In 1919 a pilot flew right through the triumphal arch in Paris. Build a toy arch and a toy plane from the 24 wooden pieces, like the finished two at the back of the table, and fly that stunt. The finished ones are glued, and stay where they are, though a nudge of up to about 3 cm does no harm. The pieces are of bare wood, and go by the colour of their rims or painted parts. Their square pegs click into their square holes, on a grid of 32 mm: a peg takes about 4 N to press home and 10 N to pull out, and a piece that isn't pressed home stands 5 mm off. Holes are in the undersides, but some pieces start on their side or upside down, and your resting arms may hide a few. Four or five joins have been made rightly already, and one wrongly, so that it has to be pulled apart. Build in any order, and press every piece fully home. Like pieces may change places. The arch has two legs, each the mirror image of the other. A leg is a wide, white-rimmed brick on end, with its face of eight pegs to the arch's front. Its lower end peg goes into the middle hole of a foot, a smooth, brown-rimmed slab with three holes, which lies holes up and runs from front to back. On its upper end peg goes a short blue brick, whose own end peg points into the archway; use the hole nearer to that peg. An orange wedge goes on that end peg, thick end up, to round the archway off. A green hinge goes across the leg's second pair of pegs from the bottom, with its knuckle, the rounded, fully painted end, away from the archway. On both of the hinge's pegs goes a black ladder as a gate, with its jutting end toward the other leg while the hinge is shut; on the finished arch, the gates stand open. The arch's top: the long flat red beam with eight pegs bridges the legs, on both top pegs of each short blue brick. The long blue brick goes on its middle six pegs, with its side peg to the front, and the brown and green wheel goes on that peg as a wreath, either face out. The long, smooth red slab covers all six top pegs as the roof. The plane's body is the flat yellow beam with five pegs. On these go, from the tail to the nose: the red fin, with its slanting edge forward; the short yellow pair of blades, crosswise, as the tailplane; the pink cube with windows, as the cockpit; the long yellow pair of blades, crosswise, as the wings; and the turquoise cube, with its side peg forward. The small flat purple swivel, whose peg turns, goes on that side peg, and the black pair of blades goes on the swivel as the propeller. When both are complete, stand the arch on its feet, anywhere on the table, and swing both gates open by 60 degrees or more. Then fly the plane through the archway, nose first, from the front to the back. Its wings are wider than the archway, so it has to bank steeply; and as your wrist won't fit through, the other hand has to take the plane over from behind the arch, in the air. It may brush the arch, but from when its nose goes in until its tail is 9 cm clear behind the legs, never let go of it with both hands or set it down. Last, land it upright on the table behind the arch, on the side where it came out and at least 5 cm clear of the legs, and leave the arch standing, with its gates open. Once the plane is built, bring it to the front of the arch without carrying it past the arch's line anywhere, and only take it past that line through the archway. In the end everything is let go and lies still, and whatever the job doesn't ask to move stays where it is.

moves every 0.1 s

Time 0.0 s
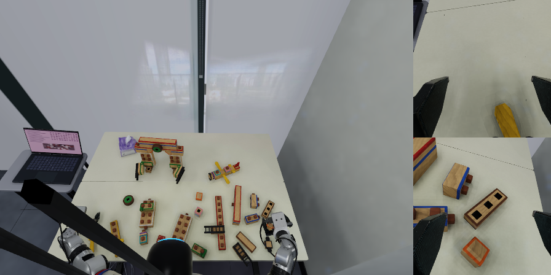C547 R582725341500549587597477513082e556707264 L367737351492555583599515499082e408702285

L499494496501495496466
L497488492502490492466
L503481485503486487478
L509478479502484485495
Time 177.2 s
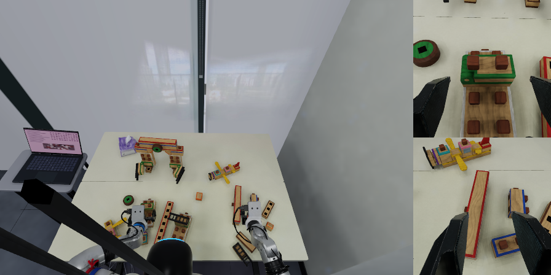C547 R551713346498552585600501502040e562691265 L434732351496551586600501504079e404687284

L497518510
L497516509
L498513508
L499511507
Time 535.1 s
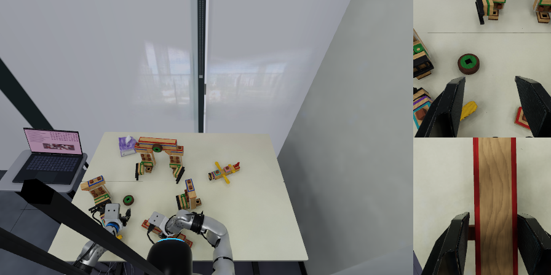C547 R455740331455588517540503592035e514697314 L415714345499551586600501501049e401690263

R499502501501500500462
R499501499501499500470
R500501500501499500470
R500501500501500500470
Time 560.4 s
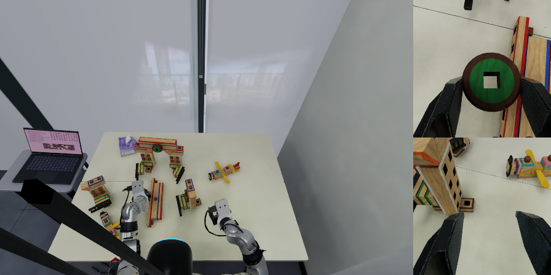C547 R515713348467548581593502537049e550711283 L427733372482571568597501525051e431711303

L527498497500510500490
L523502496500509499490
L521506495499508499490
L521507495499508499490
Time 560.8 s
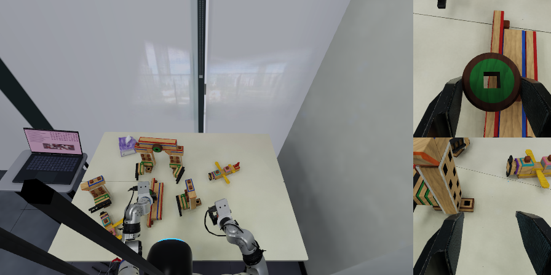C547 R515713348467548581593502537049e550711283 L433733371487571569599502516051e432712302

L519506496499507499490
L517505497500506499490e496502497
L515505497500505499490e495501497
L514505497500505499490
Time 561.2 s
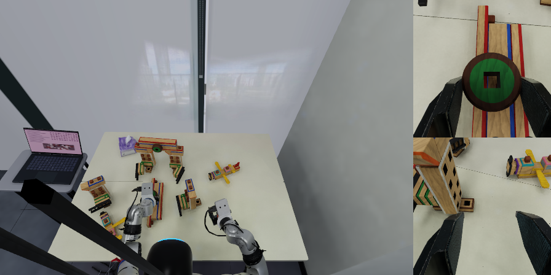C547 R515713348467548581593502537049e550711283 L438734371491571570599502510051e432713301

L514504497499504498490
L512504497499504499490
L509503497499503499490
L507503498500503499490
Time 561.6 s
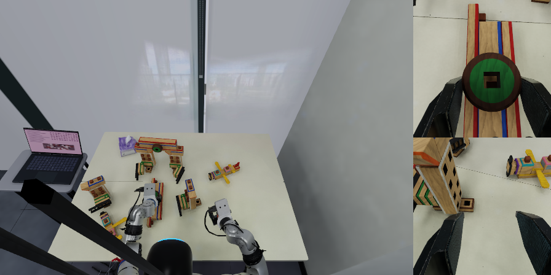C547 R515713348467548581593502537049e550711283 L440735370493570571600502508051e432713301

L506503498
L505503498
L502502499
L503502499
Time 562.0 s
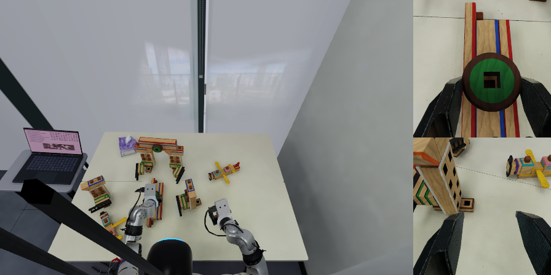C547 R515713348467548581593502537049e550711283 L441735370494570571600502506051e432713301

L503502499
L502501499
hold
hold
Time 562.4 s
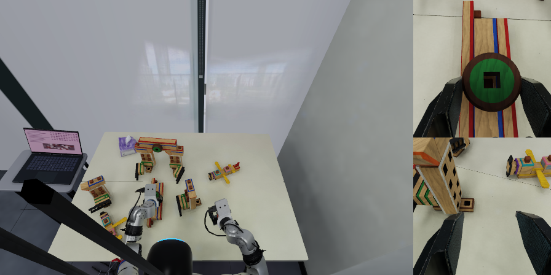C547 R515713348467548581593502537049e550711283 L441736370495571571600501506051e432713301

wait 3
L498502501
L497504501500499500490
L497505501
L496505501
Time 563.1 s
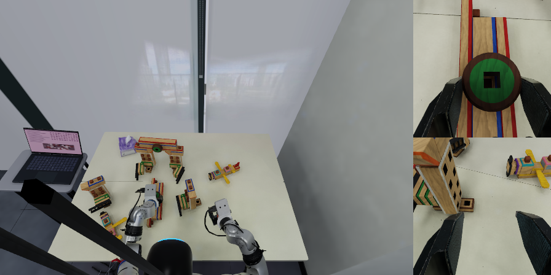C547 R515713348467548581593502537049e550711283 L442736370496571571600500506051e432714301

L497504501
L497503500
L496503500
L497502500
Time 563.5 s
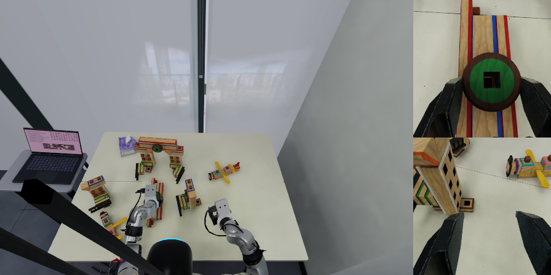C547 R515713348467548581593502537049e550711283 L442737370496571570600500506051e432714300

L497501501
L496500500
L497501500
L497500500
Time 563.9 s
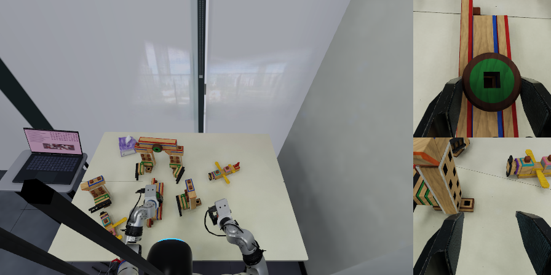C547 R515713348467548581593502537049e550711283 L441737370495571571600500506051e432714300

L498500500
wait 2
L499498500
L498497500
L498498500
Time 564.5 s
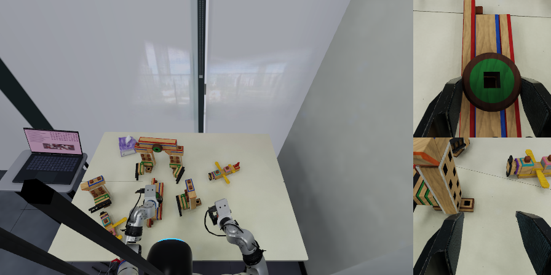C547 R515713348467548581593502537049e550711283 L441737370495571570600501507051e431714300

L500499501
hold
L501500501
hold
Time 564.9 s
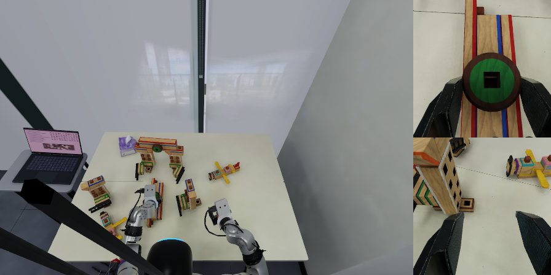C547 R515713348467548581593502537049e550711283 L440737370494571570600501507051e431714300

hold
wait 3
L500501499
L500502499
L501502500
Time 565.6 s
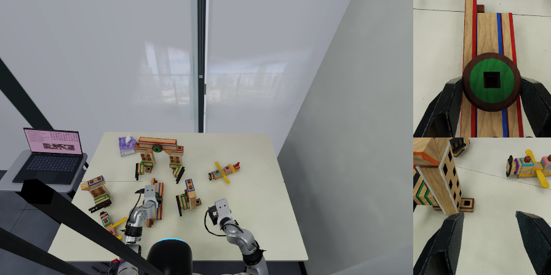C547 R515713348467548581593502537049e550711283 L440738370494571570600501507051e431714300

hold
hold
L501501500
hold
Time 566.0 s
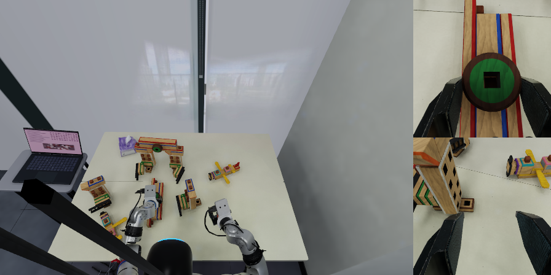C547 R515713348467548581593502537049e550711283 L441738370494571570600501507051e431714300

hold
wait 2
L500501500
hold
hold
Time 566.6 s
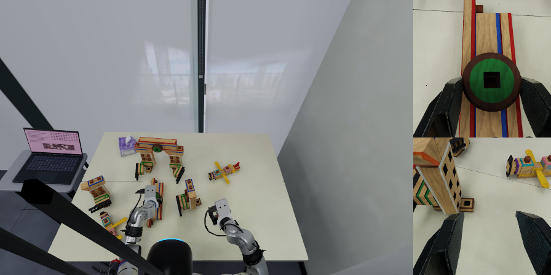C547 R515713348467548581593502537049e550711283 L441738370495571570600501507051e431714300

L500501500
L500502500
L500502500
L500502500
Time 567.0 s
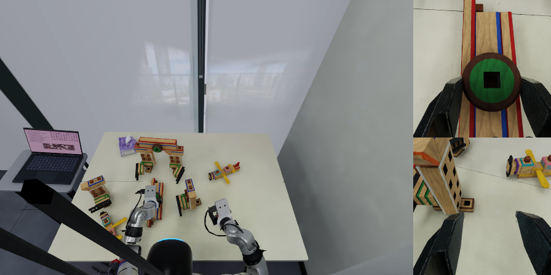C547 R515713348467548581593502537049e550711283 L441739370495571570600501507051e431714300

hold
hold
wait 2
L500504499
L500508498
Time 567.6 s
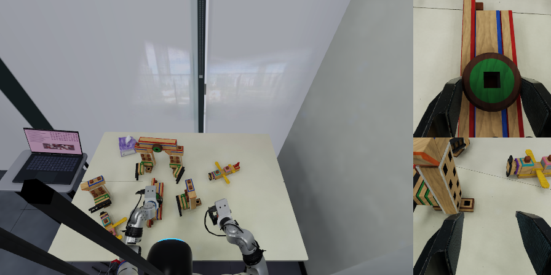C547 R515713348467548581593502537049e550711283 L441739370495571570600501507052e431715299

L500510497499500500490
L499512496497500501490
L499511495496500501490
L499509495496500501490
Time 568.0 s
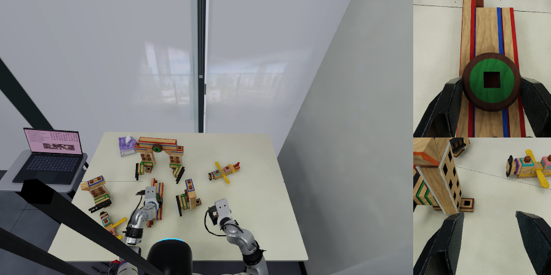C547 R515713348467548581593502537049e550711283 L441741370494570571600501507052e431715299

L500507496497501501490
L500507496497501500490
L500507496497501500490
L500505498499500500490
L500502500500500500490
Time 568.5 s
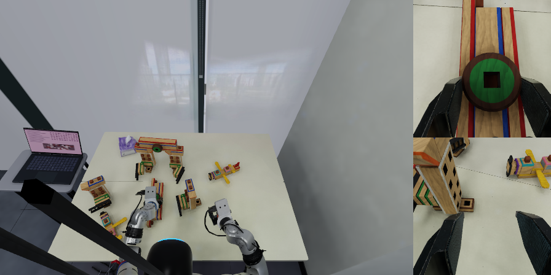C547 R515713348467548581593502537049e550711283 L441741370495570571600500507052e431715299

L500499500
L500496500
L500497500
L500497500
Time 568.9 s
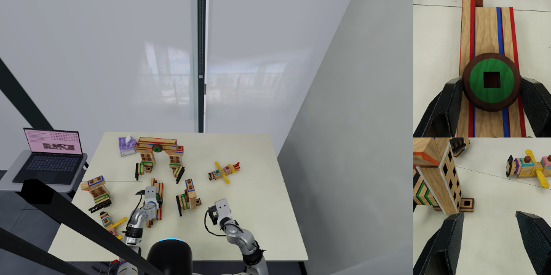C547 R515713348467548581593502537049e550711283 L441741370494571570600501507052e431715299

L501497501
L501497501
L501497501
L501497501
L501497501
L501497501
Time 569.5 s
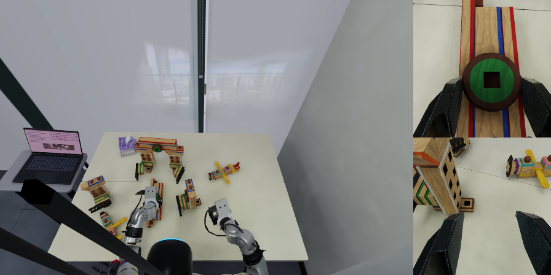C547 R515713348467548581593502537049e550711283 L440741369494571570600501507052e431715299

L501498501
L501498501
L501498501
L501498501
L501498501
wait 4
R514499499499504500500 L500501500
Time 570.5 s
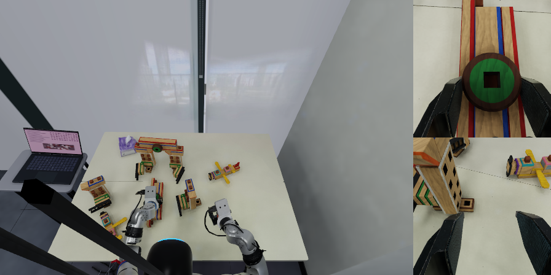C547 R515713348467548581593502537049e550711283 L441740370495571570600501507052e431715299

R527498497498508500500 L500503500
R540499495497512500500 L500503500501500500514
R543500495497514499500 L499503500500500501510
R544500495497514499500 L499503499500500501509
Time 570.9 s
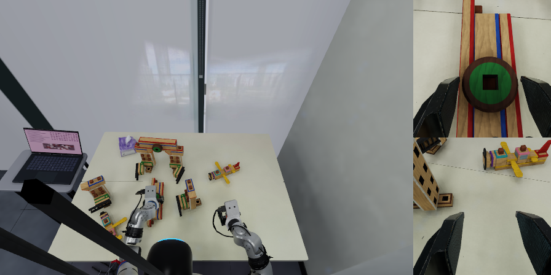C547 R528713347479551584597501524049e553709278 L441739371495569572600499507060e431715299

R528500497498509499500 L498499494
R514500498499505500500 L498492492
R503500499 L498484488
R502501499 L500480485
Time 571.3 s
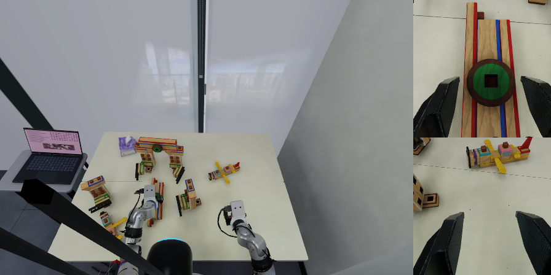C547 R533713346485551585598501518049e554708276 L441735369494569573600500508061e431715300

R501502499e503496496 L490476486500497500519
R501502499e503496496 L479475488502494499519
L477481491502494499511e485496497
L473487492503493500500e477495492
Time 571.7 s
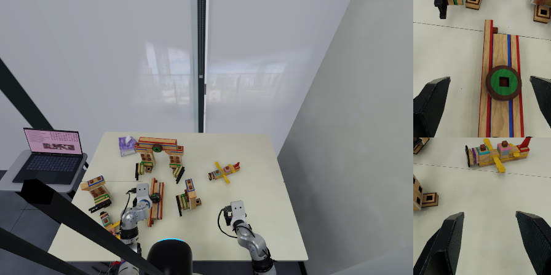C547 R533713346485552584599501517049e555708276 L434724366489565575599499515079e431714300

L468492492503492500500
L465496492503491500500
L473498494502493500500
L470498495503492500500
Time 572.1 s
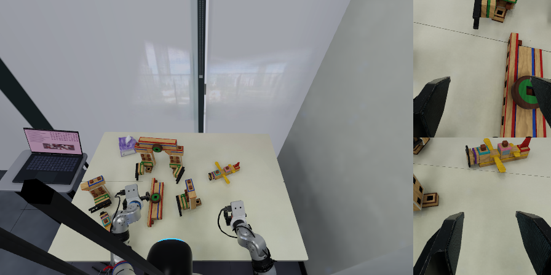C547 R533713346485552584599501517049e555708276 L424721365482561577597498524079e424713297

L465498495504490500500e480497485
L455496494505487501500e478496483
L469498496503491500500
L473499496504493500500
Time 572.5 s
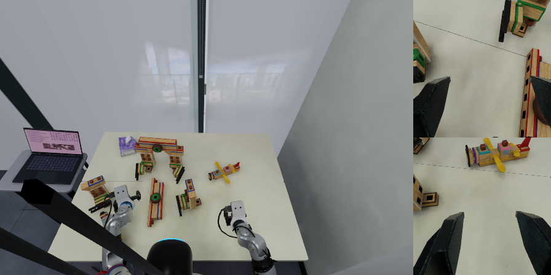C547 R533713346485552584599501517049e555708276 L414718364475556579594495534079e419711293

L462497495505491502500
L453494494506488504500
L466496496504491503500
L465497495504492504500
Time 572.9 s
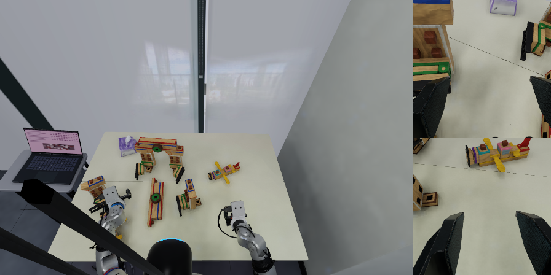C547 R533713346485552584599501517049e555708276 L402714363466548581590493543079e415711289

L461497495505492505500
L456495495507491507500
L464497496505493506500
L469500497504495507500
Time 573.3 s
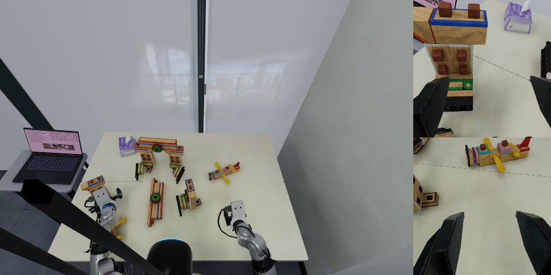C547 R533713346485552584599501517049e555708275 L391712363458538582588493548079e412710286

L472502497502496507500
L474504498501497507500
L478505498500497506500
L481506497500497505500
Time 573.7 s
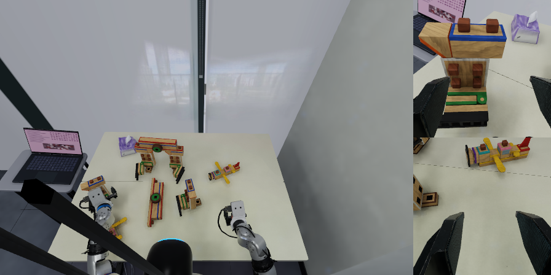C547 R533713346485552584599501517049e555708275 L386711364455532583587496549079e411709284

L483507496499497505500
L483506496499498505500
L483505496499498505500
L483505496499497505500
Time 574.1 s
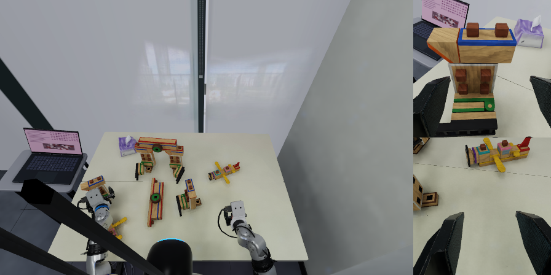C547 R533713346485552584599501517049e555708275 L382711364453528584587498549079e411709283

L485506495498497504500
L488506495498498503500
L491506495497498502500
L492506495497498502500
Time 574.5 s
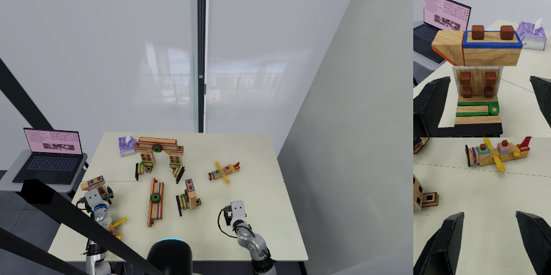C547 R533713346485552584599501517049e555708275 L381711364452526584587498550079e411709283

L492506494497498502500
L493506495497498502500
L494504496498498501500
L496502498
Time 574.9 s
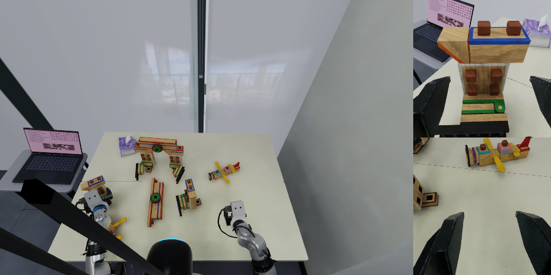C547 R533713346485552584599501517049e555708275 L379712363451527583586500551079e410709282

L498501498
hold
hold
hold
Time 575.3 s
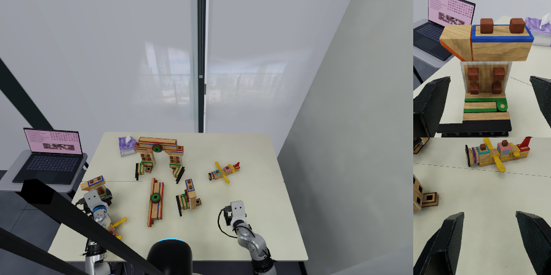C547 R533713346485552584599501517049e555708275 L379712363450528582586501551079e410709283

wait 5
L494511508
L489520514
L487523516500499501500
L491523514
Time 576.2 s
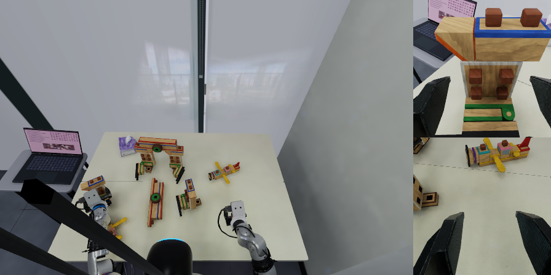C547 R533713346485552584599501517049e555708275 L375717367450527582585500552079e412709286

L494520512
L495517510
L496514509
L498511508
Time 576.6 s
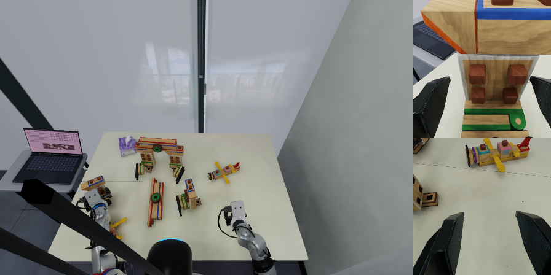C547 R533713346485552584599501517049e555708275 L373722370449527582585500553079e414708289

L500510507
L501510506
L501509507
L501508507
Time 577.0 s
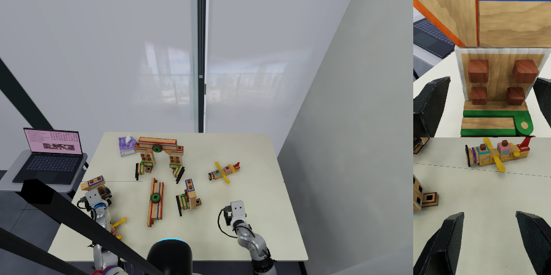C547 R533713346485552584599501517049e555708275 L371725371449527581585500553079e415708292

L502507506
L503505505500501501460
L504502504500501501460
L503501503499501501460
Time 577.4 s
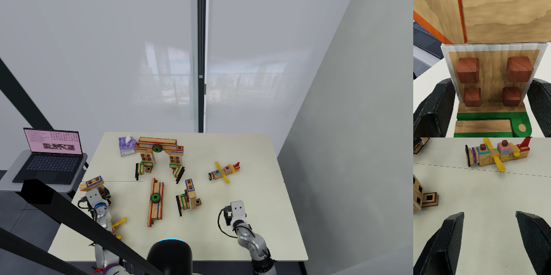C547 R533713346485552584599501517049e555708275 L371726372449527582585500553064e416707293

L504502502499501500460
L504502502499501500460
L503502502499501500460
L503502502
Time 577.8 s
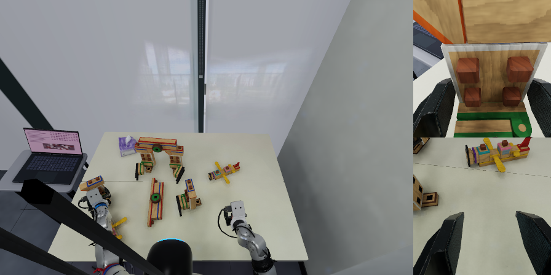C547 R533713346485552584599501517049e555708275 L371726372449527582585501553064e416707293

L502502501
L502501500
L502501500
hold
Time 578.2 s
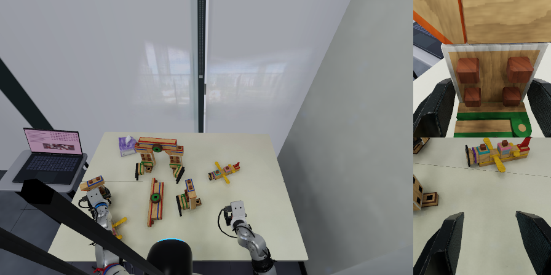C547 R533713346485552584599501517049e555707275 L372726372449527582585501553064e416707293

hold
hold
R514498500500503501500 L500495500
R528497501499507501500 L500489500
R540497502500510500500 L501481501
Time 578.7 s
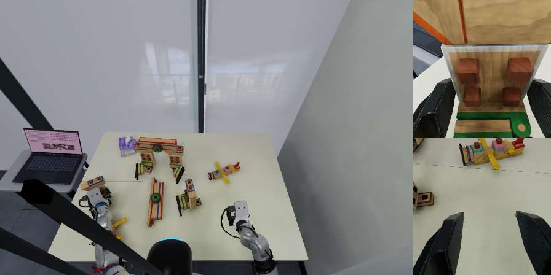C547 R536713346486553584599503515049e556707274 L372726372450529582585502552064e416707293

R545498502501511499500 L500474501503500500490
R545500502502511498500 L499469501504500500490
R531498502502507498500 L502458502508502500490
R516496502502504499500 L508452503510504498490
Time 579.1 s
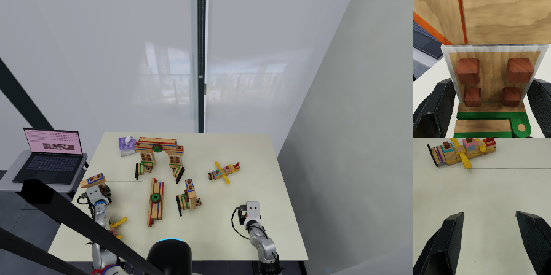C547 R549714346496553585600502504049e557705270 L374721373453531582587500550064e414706292

R506497501 L511451504511505498490
R504498501 L515451503512507497490
R503498501 L518452502513509497490
R503498501 L520452501514509497490
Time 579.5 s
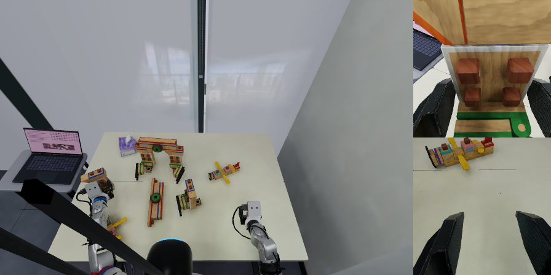C547 R550714346497552585600502503049e557705270 L382708374463524590591491540064e412705290

R502499500 L522452500515510497490
L524452498515511497490
L523454496514510497490
L525455495514511498490
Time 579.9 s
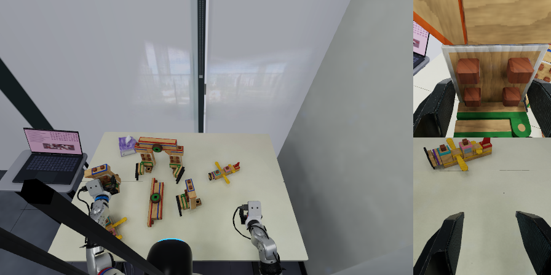C547 R551713346497552585600502502049e557705270 L392697374477515596595483525064e411705288

L526456493514511498490
L525458492514511498490
L527458490513512498490
L528459488513512499490
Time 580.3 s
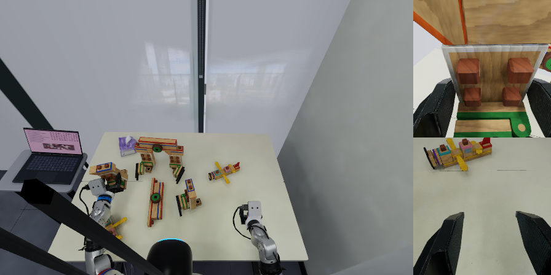C547 R551713346497552585600502502049e557705270 L402688373492505600597479509064e410705287

L528462488512511499490
L529463486513512499490
L530465485512512499490
L529468484512512499490
